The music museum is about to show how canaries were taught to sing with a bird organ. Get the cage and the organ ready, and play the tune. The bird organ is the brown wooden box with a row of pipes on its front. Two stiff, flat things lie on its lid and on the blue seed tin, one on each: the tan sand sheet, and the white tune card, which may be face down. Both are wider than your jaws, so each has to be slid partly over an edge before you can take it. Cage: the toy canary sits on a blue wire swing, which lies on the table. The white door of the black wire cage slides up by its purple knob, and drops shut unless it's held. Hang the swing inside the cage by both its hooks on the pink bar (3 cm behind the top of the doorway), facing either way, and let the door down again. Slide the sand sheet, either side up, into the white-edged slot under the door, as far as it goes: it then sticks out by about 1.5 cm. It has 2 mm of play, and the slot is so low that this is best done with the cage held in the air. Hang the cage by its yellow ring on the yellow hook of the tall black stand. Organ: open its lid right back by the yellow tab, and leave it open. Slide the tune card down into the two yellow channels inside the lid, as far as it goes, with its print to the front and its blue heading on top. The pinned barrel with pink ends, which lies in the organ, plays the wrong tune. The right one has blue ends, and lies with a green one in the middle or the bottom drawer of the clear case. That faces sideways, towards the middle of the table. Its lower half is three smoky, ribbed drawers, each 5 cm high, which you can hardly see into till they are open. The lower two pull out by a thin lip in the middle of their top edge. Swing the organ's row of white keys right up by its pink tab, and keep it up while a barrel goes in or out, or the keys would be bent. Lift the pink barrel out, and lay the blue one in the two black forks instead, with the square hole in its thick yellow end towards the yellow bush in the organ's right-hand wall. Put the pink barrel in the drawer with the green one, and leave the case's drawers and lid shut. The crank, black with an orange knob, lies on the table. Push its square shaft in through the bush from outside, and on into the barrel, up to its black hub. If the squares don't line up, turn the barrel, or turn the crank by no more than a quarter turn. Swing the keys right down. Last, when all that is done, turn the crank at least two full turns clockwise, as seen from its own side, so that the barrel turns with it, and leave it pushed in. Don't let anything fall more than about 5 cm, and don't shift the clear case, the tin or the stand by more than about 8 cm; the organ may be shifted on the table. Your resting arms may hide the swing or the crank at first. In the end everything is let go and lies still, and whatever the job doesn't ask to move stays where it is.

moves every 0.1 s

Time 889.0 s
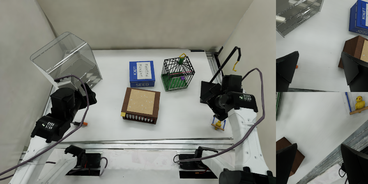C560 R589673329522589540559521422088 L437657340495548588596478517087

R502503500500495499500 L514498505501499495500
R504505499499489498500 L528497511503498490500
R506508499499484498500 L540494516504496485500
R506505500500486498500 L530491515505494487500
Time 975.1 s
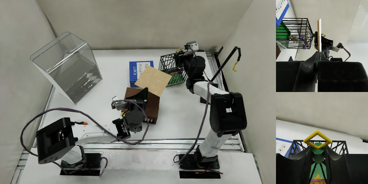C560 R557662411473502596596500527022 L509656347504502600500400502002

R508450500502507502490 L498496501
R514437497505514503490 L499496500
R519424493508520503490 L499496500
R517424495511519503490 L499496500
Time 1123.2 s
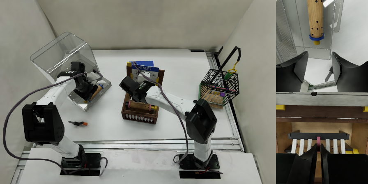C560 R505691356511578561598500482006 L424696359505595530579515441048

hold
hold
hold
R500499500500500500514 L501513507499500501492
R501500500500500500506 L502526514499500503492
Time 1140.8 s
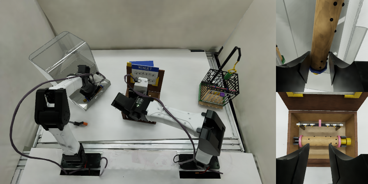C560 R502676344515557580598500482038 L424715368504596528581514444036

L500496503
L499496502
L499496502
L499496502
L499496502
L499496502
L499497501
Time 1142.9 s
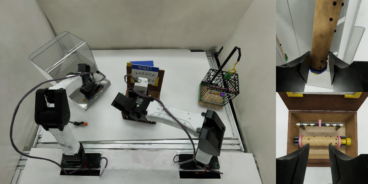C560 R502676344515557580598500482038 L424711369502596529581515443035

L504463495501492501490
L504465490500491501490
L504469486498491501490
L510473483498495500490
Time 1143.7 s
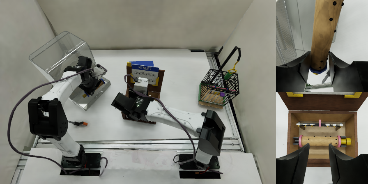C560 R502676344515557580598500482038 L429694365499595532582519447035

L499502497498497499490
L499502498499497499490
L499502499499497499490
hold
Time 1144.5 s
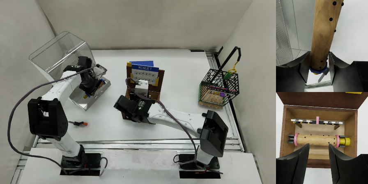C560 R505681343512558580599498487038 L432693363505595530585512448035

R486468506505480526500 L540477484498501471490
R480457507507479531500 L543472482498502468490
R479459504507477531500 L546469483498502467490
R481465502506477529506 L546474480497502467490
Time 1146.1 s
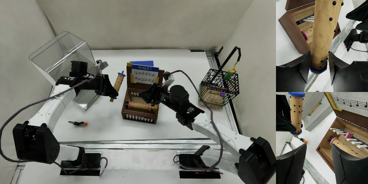C560 R506662346428522566560568542050 L474666347584548526554432451035

R492451486510475528500 L541466485502507469490
R492459486509479522500 L531471489503507475490
R493463485508480520500 L526473489503507478490
R494466484508481518500 L522476489504506480490
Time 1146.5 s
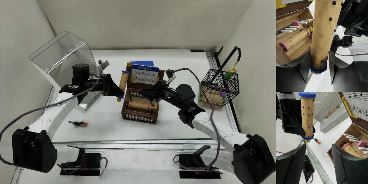C560 R505656345418505557541575552051 L482659345592529525538422451035

R497469486508483517500 L521479487504506482490
R499472487507485514500 L519482486504506484490
R499474488507487512500 L516485488504506487490
R499476490506488510500 L514490490503505489490
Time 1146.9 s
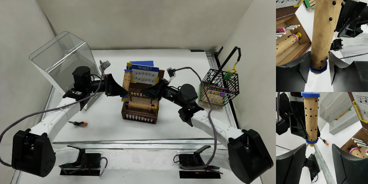C560 R505652345413495550528577557051 L487655343596517524527417451035

R500480492505490509500 L512495489502505492490
R500484494504491507500 L512498488502504493490
R501484494504492507500 L511500489502504494490
R501484495504492507500 L510502489501503494490
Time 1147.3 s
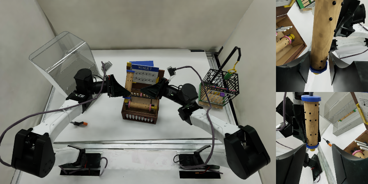C560 R505651346412491547523578558051 L490653341597512521521415452035

R501484494504492506500 L508502492502503495490
R501485493504493505500 L505502494503502497490
R500485492505494504500 L503503496503501498490
R500485492505494503500 L502505497503501499490
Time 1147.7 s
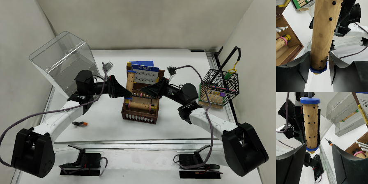C560 R505651346412489545520579558051 L491653340597509521518414453035

R500486492505494503500 L501506497503501499490
R500487492504494503500 L501506497503501499490
R500488494504495502500 L501506497
R500491496503497501500 L501503498
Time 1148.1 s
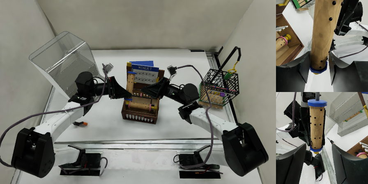C560 R505649344410486542516578561051 L491654339598508520517414451035

R500494498
R500495500
R500495501
R500495501
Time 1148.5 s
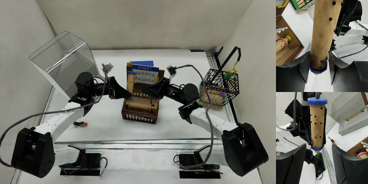C560 R505648344409486540515577561051 L492654339598507520517415449035

R500495501
R500497501
R500498501
hold
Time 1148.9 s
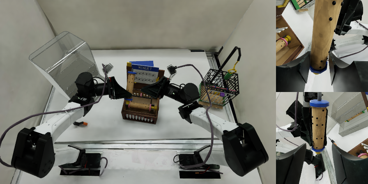C560 R505648344410485540515577562051 L492654339598507520517415450035

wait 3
R488494504499506496500
R475488507498511491500
R477488507499511491500
R476499508498510490500
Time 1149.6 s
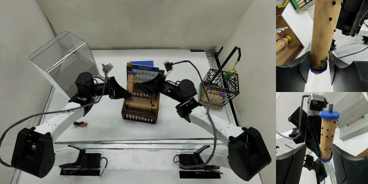C560 R499640344412487545520576562051 L492654339598507520517415450035

R481518515494510489500
R485526515493508490500
R481518511496504493500
R482511509500501497500
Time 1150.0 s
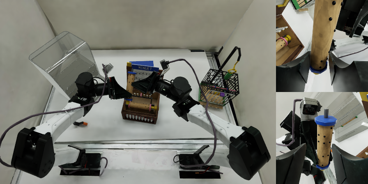C560 R496642348415494552529577557051 L492654339598508520517415450035

R481506509
R481505507
R484505505
R487503503503499499500
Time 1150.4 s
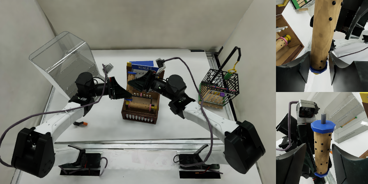C560 R492643350415495552530578556051 L492654339598508520517415450035

R490502501503498499500
R492503500503498499500
R492504499503498499500
R493505499502498499500
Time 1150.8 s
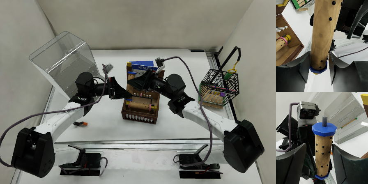C560 R491642351415495552530577556051 L492654339598508520517415450035

R493505499502498499460
R494504499502498499460
R496500498502498500460
R496497496503498500468
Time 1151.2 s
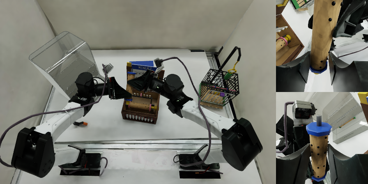C560 R491644352415496553531577555033 L491654339598508520517415450035

R497497496503498500468
R497497496502498500468
R497497496502498500490
R497497496
R498500495
R499502494500498500490
R500506493499497500490
R500506493498497500490
R500506493498497500490
R500506493498497500490
R500506493498497500490
R500506493498497500490
R500506493498497500490
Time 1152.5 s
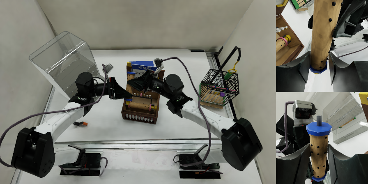C560 R490644352415496552531577556034 L491654339598507519516415449035

R500506494498498500490
R500506494498498500490
R500505495498498499490
R500504496 L499498502
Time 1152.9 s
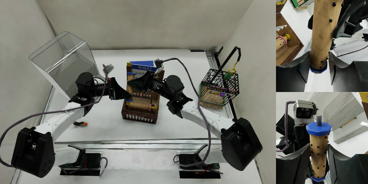C560 R490645351415495552530577556034 L492654338598508518516415450035

R500504496 L499498503
R500504497 L499498503
R500504497 L500498503
R500504497 L500498503
R500504497 L500498503
R500504497 L500498503
R500504498 L500498503
R500503498 L500498502
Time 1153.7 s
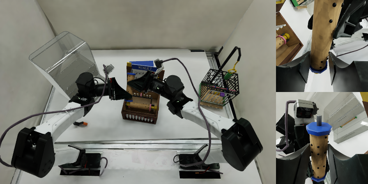C560 R491645351414495552530577556034 L492654338598508518516415450035

R500503498 L500498503
R500503498 L500498503
R499503499 L500498503
R499503499 L500498503
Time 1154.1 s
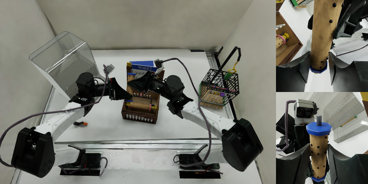C560 R491645351414496552530577556034 L492654337598508517516414451035

R499503499 L500498503
R499503499 L500498503
R499503499 L500498503
R499503499 L500498503
R499503499 L500498503
R499503499 L500498503
R498499501501500500490 L500499502501499500514
R497495503502501500490 L500499502500499500514
R497495503 L500500500500500500513
R501491511503505502490 L500501492500505500500
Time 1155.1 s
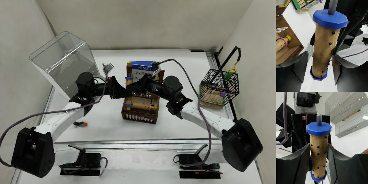C560 R489647347411499546529577558034 L492654339597508522518414452048

R505489517503508503490 L486505485500507501500
R504493516503507501490 L472507480499508502500
R504493516502507501490 L468508479499509502500
R515485520507507496490 L467507477504510505500
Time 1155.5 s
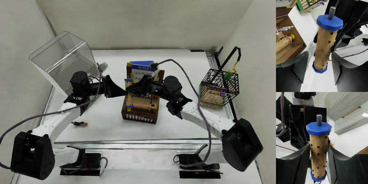C560 R488649345409503542529575559034 L485653341596509525521414453048

R525476527513508491490 L473509474507514507500
R533465535518510489490 L487515475510518513500
R538448544524513490490 L499519475512522516500
R532450543522515495490 L506519473508521512500
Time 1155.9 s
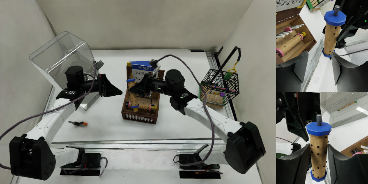C560 R493647345407511536534565568034 L480654343595519524530424442048

R531455542522516494490 L508526473505522512500
R532461542521516492490 L508528473505521513500
R535462549522516489490 L509521478509523514500
R538459554524517488490 L510518479511523514500
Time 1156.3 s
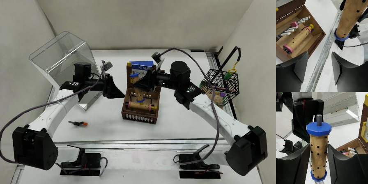C560 R498641349408515536539551577034 L482660343593534515535435432048

R538459553525517487490 L509519478510523514500
R538464551524516486490 L509521478509523514500
R539468551523516485490 L509520479509523514500
R540470552523516484490 L509519480509522514500
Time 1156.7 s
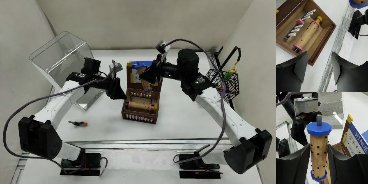C560 R504632354410519539543530585034 L484665344587549508535452419048

R540467552522518487490 L509518480509522514500
R539463552522519489490 L509517481509522514500
R533469546517518493490 L510517482509522514500
R528476541513518496490 L510517483508521514500
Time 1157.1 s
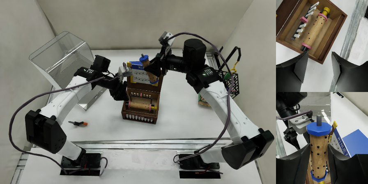C560 R509626359412521543546512588034 L487670345577564505531471409048

R524484536509517499490 L509518483508521514495
R522486535507517500490 L509518483508521515495
R521485535507518501490 L509518484507521515495
R521485535506518501490 L509518484507521515500
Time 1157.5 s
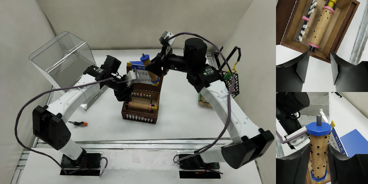C560 R511626360413522544547511588034 L489674346564576506522489403043

R519484533506517501490 L509518484507520515500
R515484528506515501490 L508518484507520515500
R510487520505512501490 L509518485506520516500
R507492513503509501490 L509518486506520516500
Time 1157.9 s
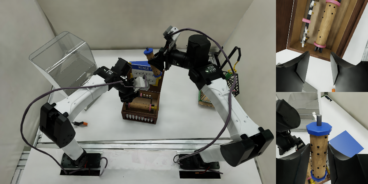C560 R514623366417519553555506584034 L492678347551585511511506401043

R505497508501507500490 L509518486505520516500
R504499505500505500490 L506518484504519514500
R502500502 L505515484502517512500
L505513483500515509500
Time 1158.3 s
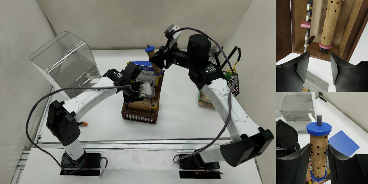C560 R515623368420519557559506580034 L494682348538591516499518402043

L507511481499514507500
R499500497 L509511479497514505500
R499500497 L511510478497514504500
R499500497 L509510479495512502500
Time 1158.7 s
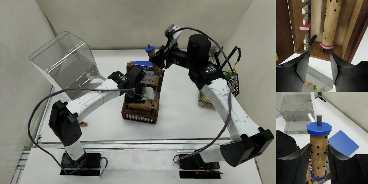C560 R515623369421519558560506580034 L495683348533592520492524403043

R499500497 L507510481494510501500
R499500498 L506509482492509499500
L506509482492509499500
L506509481491509498500
